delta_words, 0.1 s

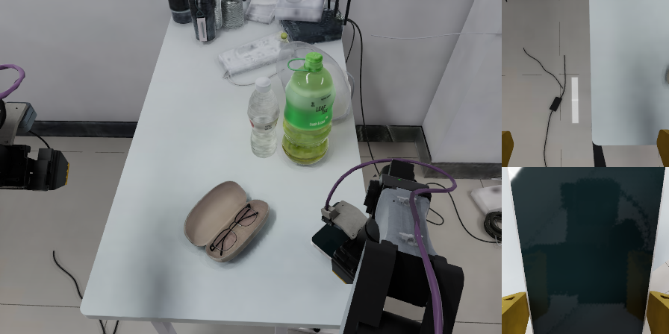R 187 741 363, -12 99 10, 73 1 68, 74. L -374 504 403, 1 88 47, 100 2 -6, 93. Camera 806, -2 78 63, 100 3 0

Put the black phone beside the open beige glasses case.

R left 6 up 8 near 4 ccw 2 close 7 L right 0
